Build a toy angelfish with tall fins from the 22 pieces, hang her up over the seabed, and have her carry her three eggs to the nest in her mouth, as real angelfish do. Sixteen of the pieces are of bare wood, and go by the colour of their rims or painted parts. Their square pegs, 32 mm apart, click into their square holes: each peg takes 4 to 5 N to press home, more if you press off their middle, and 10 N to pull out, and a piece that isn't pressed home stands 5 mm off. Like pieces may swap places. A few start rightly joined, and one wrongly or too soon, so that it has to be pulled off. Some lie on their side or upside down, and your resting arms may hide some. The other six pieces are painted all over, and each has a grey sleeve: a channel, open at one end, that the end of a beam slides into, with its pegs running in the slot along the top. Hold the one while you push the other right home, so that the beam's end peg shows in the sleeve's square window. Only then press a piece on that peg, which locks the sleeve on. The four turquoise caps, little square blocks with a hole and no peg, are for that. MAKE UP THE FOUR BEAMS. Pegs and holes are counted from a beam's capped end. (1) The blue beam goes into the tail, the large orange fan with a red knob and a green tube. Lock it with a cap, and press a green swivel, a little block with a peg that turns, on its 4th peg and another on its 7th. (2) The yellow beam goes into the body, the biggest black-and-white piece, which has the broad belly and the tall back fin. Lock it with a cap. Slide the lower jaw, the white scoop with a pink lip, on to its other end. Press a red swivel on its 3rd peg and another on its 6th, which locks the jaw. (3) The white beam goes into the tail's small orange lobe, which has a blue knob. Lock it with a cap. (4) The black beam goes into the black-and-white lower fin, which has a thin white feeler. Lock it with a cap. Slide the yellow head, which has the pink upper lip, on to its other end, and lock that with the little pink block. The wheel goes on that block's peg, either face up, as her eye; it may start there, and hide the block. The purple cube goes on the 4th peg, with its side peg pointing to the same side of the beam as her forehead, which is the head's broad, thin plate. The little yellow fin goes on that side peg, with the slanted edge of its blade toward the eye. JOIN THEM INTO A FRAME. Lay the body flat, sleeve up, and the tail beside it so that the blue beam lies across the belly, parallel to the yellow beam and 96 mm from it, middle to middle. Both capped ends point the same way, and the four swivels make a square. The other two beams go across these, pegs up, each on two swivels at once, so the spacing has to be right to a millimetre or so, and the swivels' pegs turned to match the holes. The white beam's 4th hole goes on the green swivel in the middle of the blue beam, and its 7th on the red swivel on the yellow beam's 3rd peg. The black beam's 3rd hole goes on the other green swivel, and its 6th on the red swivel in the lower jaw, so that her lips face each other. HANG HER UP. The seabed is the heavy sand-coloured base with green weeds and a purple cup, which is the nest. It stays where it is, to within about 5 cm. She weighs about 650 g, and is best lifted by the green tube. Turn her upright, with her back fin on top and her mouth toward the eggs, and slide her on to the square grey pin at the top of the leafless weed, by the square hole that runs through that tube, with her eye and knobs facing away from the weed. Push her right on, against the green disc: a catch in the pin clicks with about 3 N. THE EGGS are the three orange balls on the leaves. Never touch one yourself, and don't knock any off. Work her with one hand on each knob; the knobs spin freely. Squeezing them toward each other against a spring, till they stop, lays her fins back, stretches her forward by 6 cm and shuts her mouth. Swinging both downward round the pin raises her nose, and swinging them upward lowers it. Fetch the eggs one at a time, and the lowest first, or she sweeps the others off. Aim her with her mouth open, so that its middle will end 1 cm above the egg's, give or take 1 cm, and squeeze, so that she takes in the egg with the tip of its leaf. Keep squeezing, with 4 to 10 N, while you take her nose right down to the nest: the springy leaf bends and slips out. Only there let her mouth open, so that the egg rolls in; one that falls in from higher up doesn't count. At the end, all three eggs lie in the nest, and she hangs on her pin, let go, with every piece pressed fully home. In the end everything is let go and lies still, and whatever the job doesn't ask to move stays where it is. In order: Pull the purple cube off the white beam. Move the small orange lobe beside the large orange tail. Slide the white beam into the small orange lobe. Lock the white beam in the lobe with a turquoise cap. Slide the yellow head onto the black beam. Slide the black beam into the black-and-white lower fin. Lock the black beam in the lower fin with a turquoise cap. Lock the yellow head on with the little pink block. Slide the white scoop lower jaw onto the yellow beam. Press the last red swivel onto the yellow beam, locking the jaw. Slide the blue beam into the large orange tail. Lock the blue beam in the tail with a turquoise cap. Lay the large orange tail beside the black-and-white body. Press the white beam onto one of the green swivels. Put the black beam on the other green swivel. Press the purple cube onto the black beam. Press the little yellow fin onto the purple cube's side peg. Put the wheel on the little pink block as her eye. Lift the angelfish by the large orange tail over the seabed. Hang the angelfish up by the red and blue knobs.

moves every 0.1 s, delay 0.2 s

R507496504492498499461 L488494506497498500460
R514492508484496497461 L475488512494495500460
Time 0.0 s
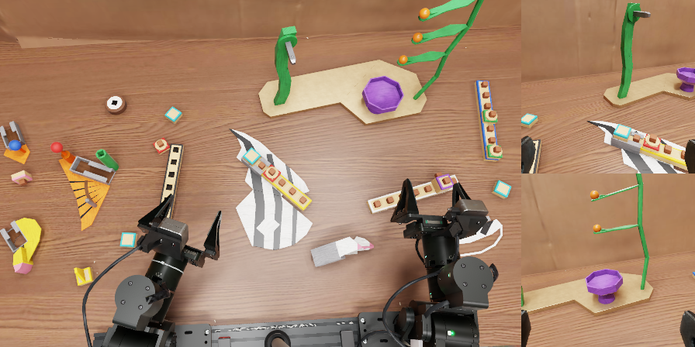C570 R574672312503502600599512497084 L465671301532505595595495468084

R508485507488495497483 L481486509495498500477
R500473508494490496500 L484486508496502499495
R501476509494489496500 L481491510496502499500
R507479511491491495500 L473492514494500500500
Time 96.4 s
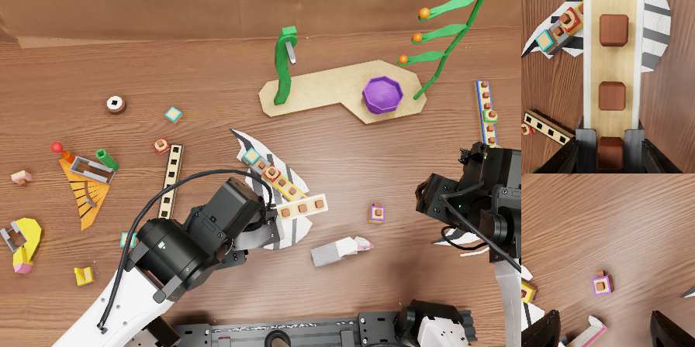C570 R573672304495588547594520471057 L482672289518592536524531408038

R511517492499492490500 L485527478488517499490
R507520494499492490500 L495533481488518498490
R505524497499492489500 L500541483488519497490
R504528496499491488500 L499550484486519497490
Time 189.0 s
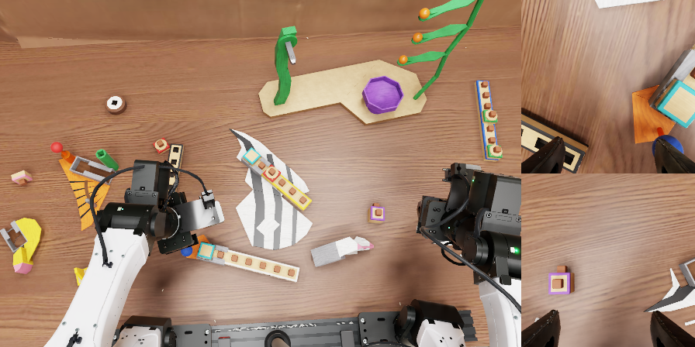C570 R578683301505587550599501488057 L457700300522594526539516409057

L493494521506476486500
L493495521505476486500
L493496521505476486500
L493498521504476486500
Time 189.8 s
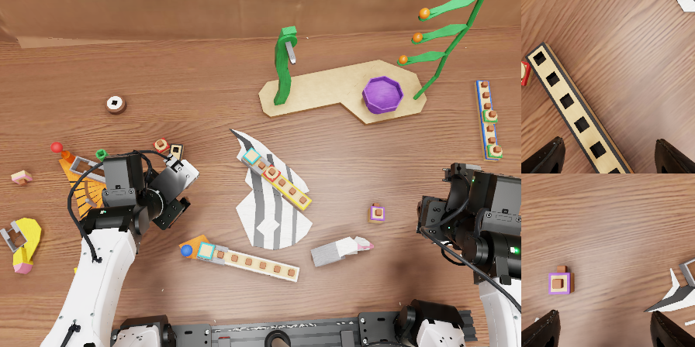C570 R578683301505587550599501488057 L449698318520581555581517444057

L489501519504476486500
L488502520503475487500
L487503520503474487500
L487510515503474488500
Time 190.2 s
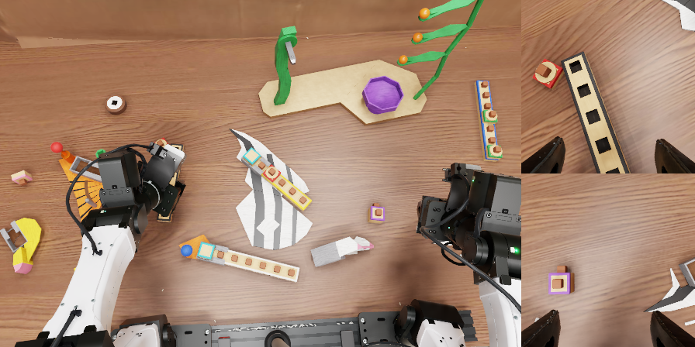C570 R578683301505587550599501488057 L446697326516575565593510465057

L489515509503474488500
L492515503501481491500
L494514500499486494500
L497511500500491496500
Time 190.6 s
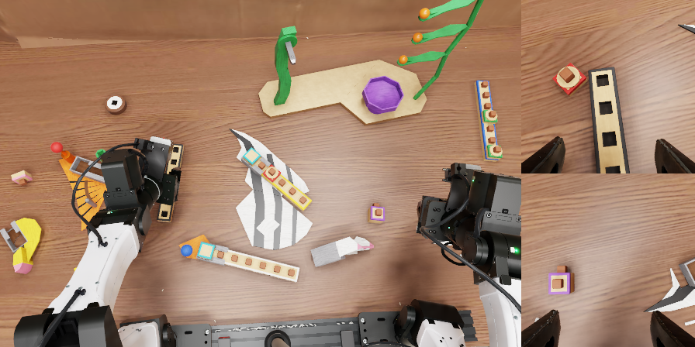C570 R578683301505587550599501488057 L443701330509571570599503485057

L499511500501493498500
L500508499500496498500
L500507500
L500506501
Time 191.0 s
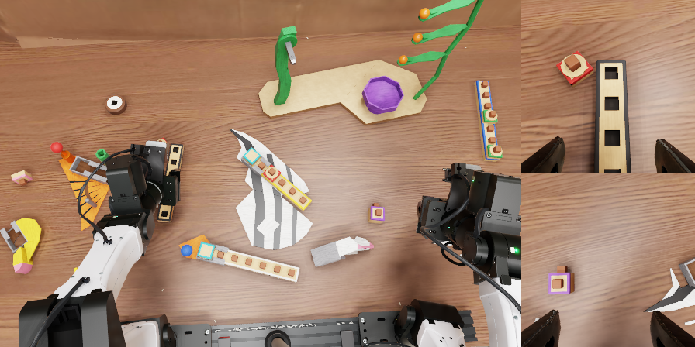C570 R578683301505587550599501488057 L442705330506570571600499492057

L500507501
L500508500
L500506500
L500503500
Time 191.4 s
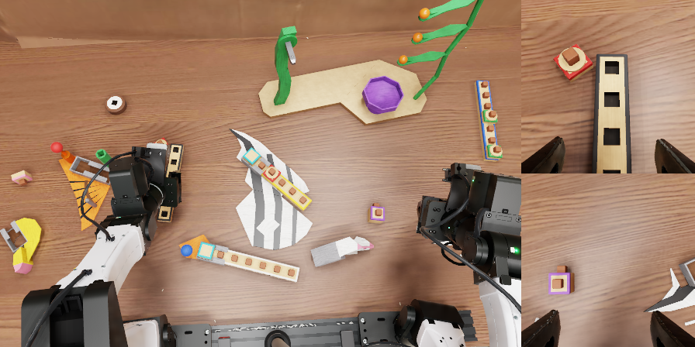C570 R578683301505587550599501488057 L442707330506570571600499493057

hold
hold
hold
hold
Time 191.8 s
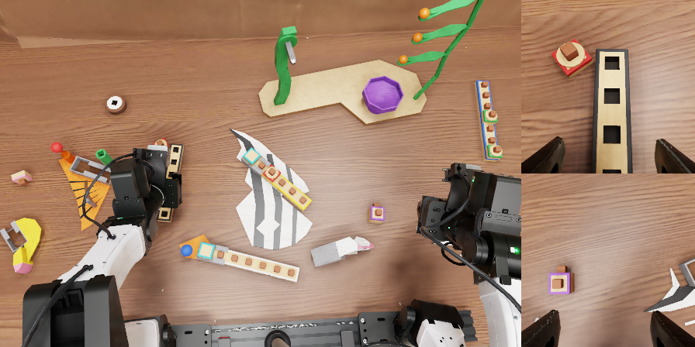C570 R578683301505587550599501488057 L442708330506570571600498493057

hold
hold
hold
L502508500
